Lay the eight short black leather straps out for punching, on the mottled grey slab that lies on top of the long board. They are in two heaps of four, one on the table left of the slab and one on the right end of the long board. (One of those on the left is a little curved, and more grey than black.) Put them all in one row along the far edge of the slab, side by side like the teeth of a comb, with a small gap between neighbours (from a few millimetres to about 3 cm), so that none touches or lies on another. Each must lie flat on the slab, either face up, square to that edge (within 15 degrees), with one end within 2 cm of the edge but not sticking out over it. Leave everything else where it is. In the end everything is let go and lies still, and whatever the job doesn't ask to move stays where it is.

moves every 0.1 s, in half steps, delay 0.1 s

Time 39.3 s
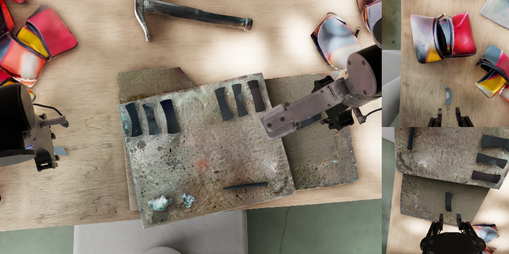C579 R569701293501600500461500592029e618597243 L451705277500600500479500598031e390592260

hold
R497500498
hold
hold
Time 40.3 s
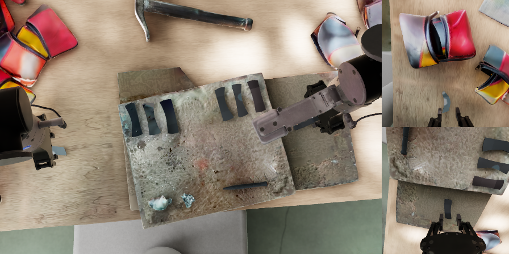C579 R566707292500600501462499592029e617599245 L449711278501600501481499598031e390595261

R501528496 L496528495e494534495
R503518500 L501518496
R501512498 L501510498
R500506500 L502504501
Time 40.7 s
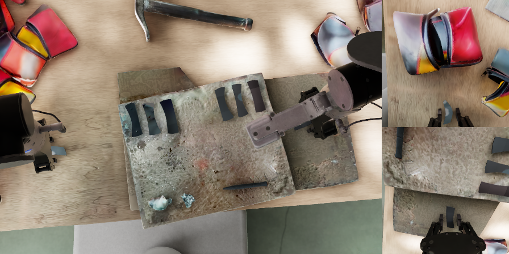C579 R566712291500600500462500593029e616601248 L447717278500600500481500598031e390600261

R501504498 L502504501
R501506498500500500478 L502504501500502500477e495514494
R501508498500500500478 L500506500500502500477e495518494
R503506500500500500486 L500506497500500500486
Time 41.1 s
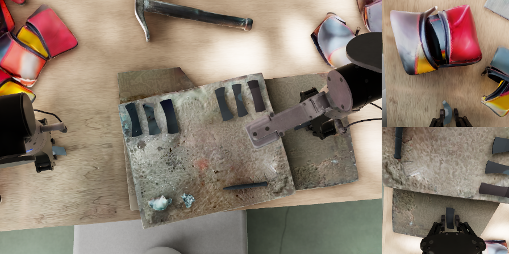C579 R566713291500600500462500593018e616601248 L448717278500600500482500598019e390601260

R503504500500500500493 L500504497500500500494
R503504500500500500493 L500502497500500500494
R503504500500500500493 L500502497500500500494
R503504500
R503494500 L500494497
R503486500 L500484497
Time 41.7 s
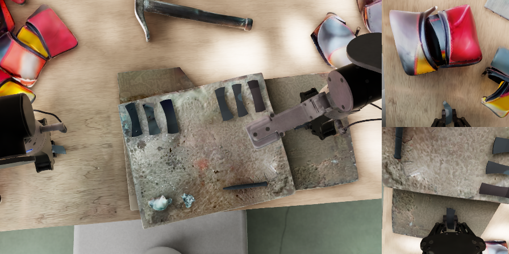C579 R566713291500600500462499593015e616601247 L448717278500600500482500598015e389601259

R502440501 L501438498
R500398503 L502398501
R500428510 L504428511
R500476510 L503474510
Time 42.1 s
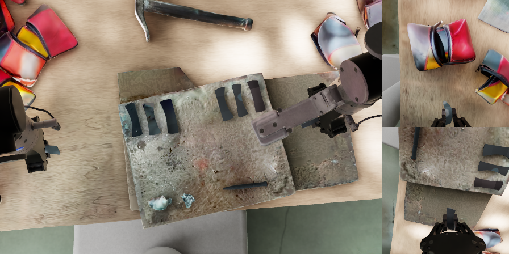C579 R566701290500600499462500593015e618598243 L447705277500600499482501598015e386596256

L502496501
hold
hold
R492498501500484497490 L500498500500490500490
R480498503500468497490 L500498500500480500490
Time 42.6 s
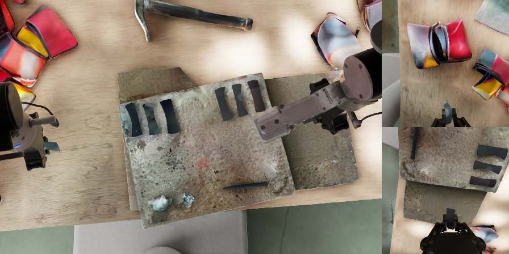C579 R566699291500600500460500592015e618597243 L448703278500600500481500598015e385595255

R466498505500462500490 L500500500500476500490
R462500504500462500490 L502502501500476500490
R458502506500462500490 L502502501501476498490e503492502
R455502507498462499490 L500502500501476498490e505482506
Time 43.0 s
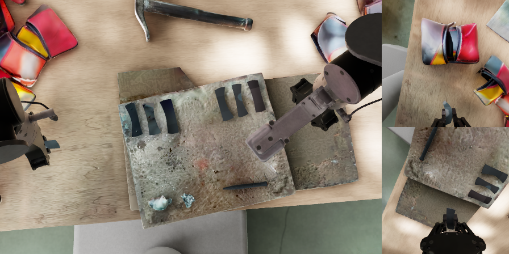C579 R559699291500600500437500578015e615596249 L448703277500600500464500593015e384599254

R451504506498460499490 L494498505502478501490
R448504506500460500490 L498500503500478500490
R445506507500462500490 L499500504500476500490
R441508509500462500490 L500500503500476500490e505490506
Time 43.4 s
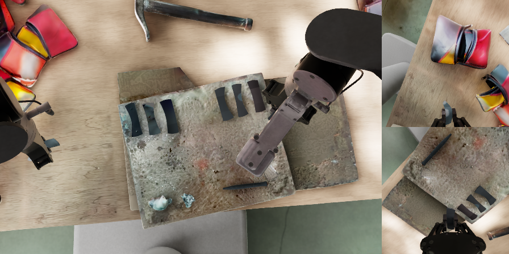C579 R547700293500600499416500554015e607595258 L448703277500600500446500584015e384597254

R441508509502462501490 L500500503502476501490e507486508
R441508509502462501490 L496500505502476501490
R442510507500462500490e445494544 L499500502500478500490
R442512507500462500490e443494543 L496500502502476501490
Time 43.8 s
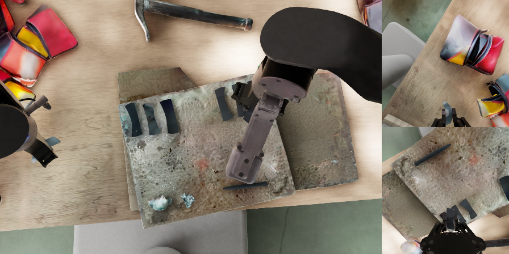C579 R535702294499600499404500529015e598595266 L448703277501600500432501573015e385596255

R448510509501462498490 L496502502502476501490
R451510509501462498490 L498502499500476500490
R454512505500462500490 L498500499500476500490
R456512505500462500490 L497500500499476502490
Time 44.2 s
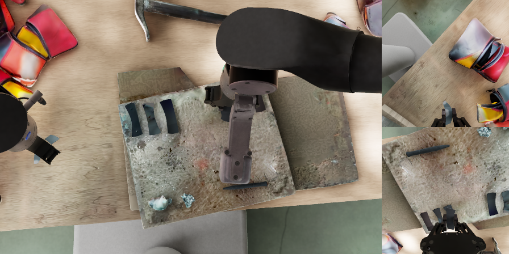C579 R526703295500600500400500504015e590595273 L448703278500600500421500561015e385596254

R464512505500462500490 L497500500499476502490
R468510503500462500490 L498500503502478501490e492516491
R483514502500478500505 L499500502502478501490e490518490
R496518499 L502502497498476499490
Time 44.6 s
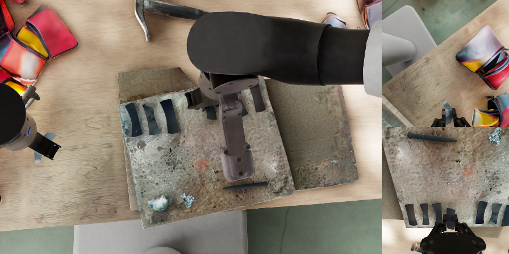C579 R520705296500600500402500478015e583595276 L447703278499600500412499547014e384597254

R501516498 L524498505498476499490
R498508499 L544496515500476500490
R497504500500500500514 L563496519503480500490
L567496520502480501490
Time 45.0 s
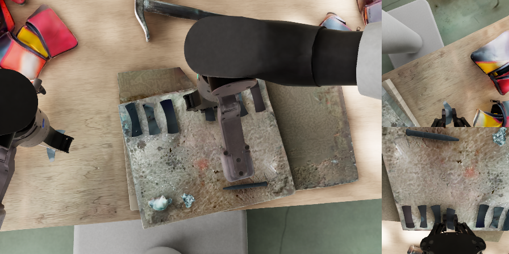C579 R519708296500600500403500477016e582597277 L454703279500600500404500529014e387599258

L552498514500486500490
R500494500500500500493 L555500516500490500490
R500488500500500500491 L562500516500486500490
R500484500500500500494 L567500520502486501490
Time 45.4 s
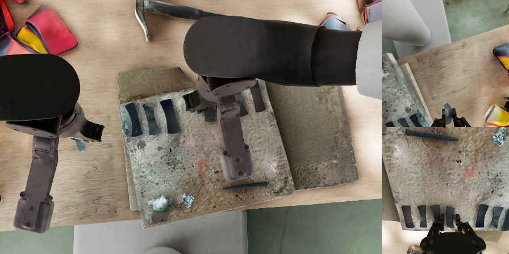C579 R519707296500600500403500477023e582596277 L466702282500600500402500518014e397600267

R514480505 L566502519500486500490
R528478509 L571502518500486500490e567498540
R536478509e536492482 L573502519500486500490e573494536
R524486505e524500488 L542500517502492501490
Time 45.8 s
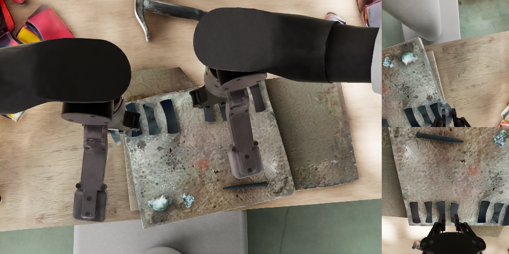C579 R524703297501600500403501477019e586594274 L482703286500600499400500505014e410602275

R530484507500500500511 L541502515502490501490
R544476511500500500511 L557504517500486500490
R554472515502502501507 L570506517501486498490e569498521
R558472516 L565506516500484500490e568494518
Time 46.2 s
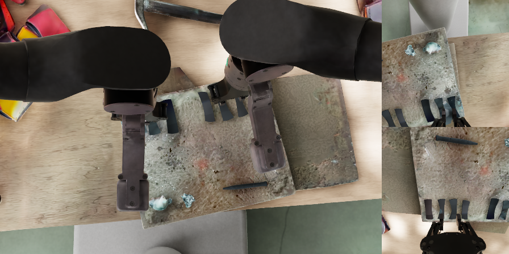C579 R530699298500600500403500477029e592592271 L491703289500600499400500497014e419602279

R562472516 L560506520502484501490
R558474516 L553506519502486501490
R559476514 L549508511500484500490
R564476515 L547508510500480500490
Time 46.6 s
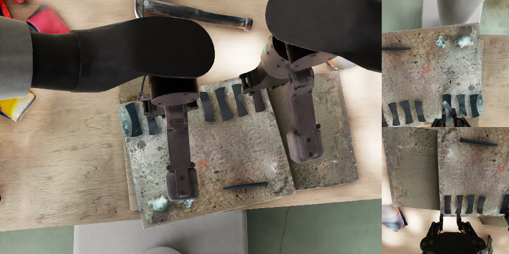C579 R542694301500600500403500477029e600589265 L502704293500600500401500485014e431603281

R552480514 L535508506500486500490e542500504
R546484515 L518512503500494500505e526494502
R548486513 L501516506
R533492509 L499512502
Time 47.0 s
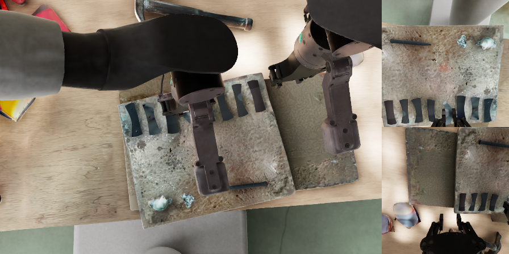C579 R554690304500600500403500477029e606588259 L508707294500600500403500477014e438604282

R509496504 L498508499
L500504500500500500514
hold
hold
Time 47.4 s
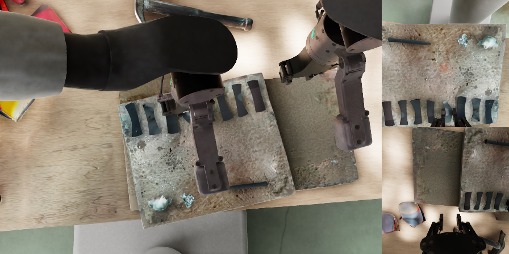C579 R556690305500600500403500477029e607588257 L508707294500600500403500477021e438605282

L498502499500502500493
L498502499500502500491
L500502500500500500494
hold
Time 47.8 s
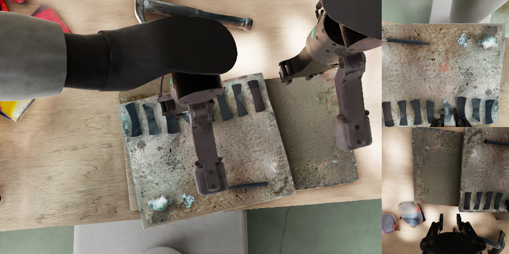C579 R556690305500600500403500477029e607588257 L508708294500600500403500477019e438605282

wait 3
L500490500
L500480500
L482462497
L466450495
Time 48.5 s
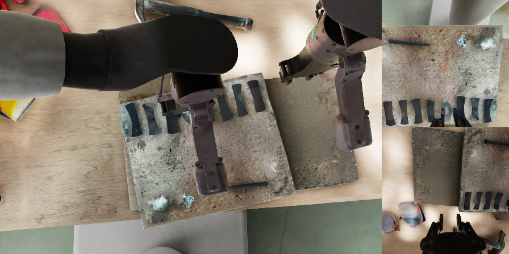C579 R556690305500600500403500477029e607588257 L507705294500600500403500478019e437603282

L459450495500500500512
L464456495500500500512e468448493
L471464496500500500508e478450493
L473470500
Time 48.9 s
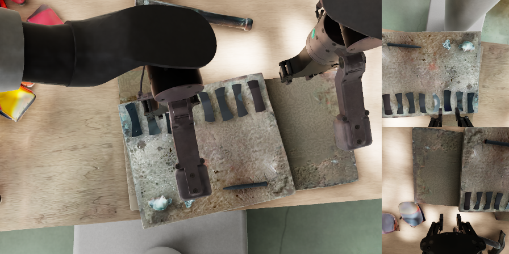C579 R556690305500600500403500477029e607588257 L500696292500600500403500478030e429595281

L483482500
L486486499
L485486496e495470494
L487486498e496466495
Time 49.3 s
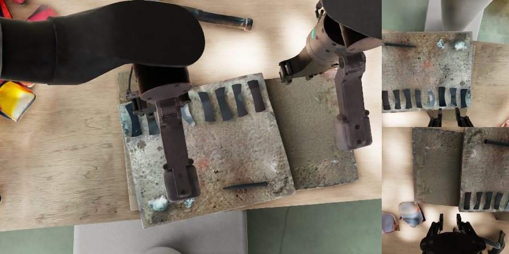C579 R556690305500600500403500477029e607588257 L497693291500600499403500477030e427591280

L486486502
L488488499
L488488499
L490488497
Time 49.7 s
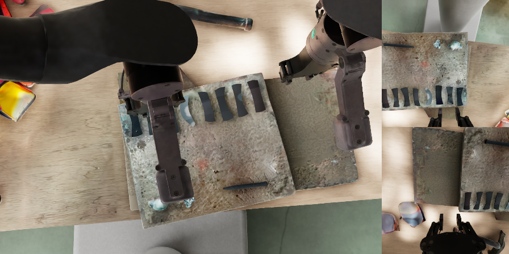C579 R556690305500600500403500477029e607588257 L495691291500600500403500478030e426587279

L491490498e499478494
L496494499e502480497
L496496502
hold
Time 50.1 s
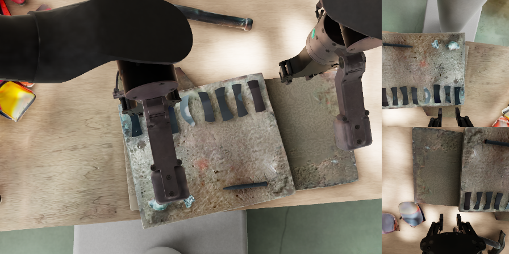C579 R556690305500600500403500477029e607588257 L493690291500600500403500477030e425584278

hold
hold
hold
hold
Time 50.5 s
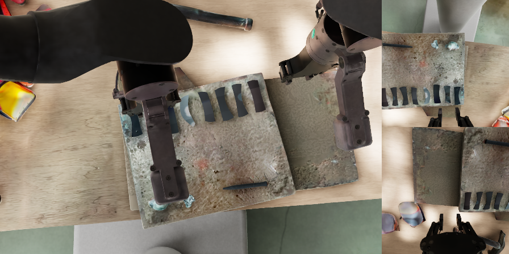C579 R556690305500600500403500477029e607588257 L493690291500600500403500478030e425584278

hold
hold
hold
hold
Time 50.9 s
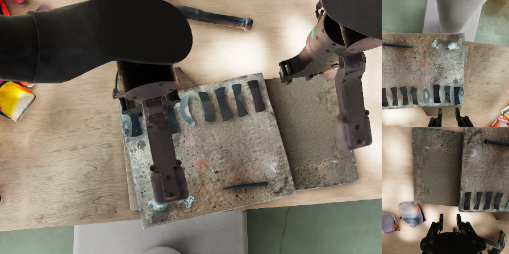C579 R556690305500600500403500477029e607588257 L493689291500600500403500478030e425584278

hold
hold
hold
hold
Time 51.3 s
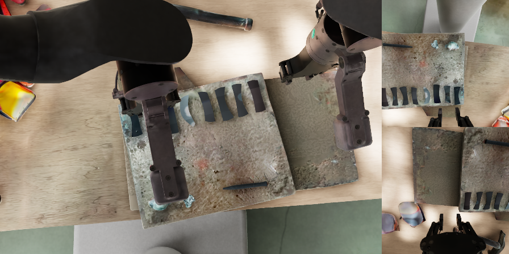C579 R556690305500600500403500477029e607588257 L493689291500600500403500478030e425584278

done
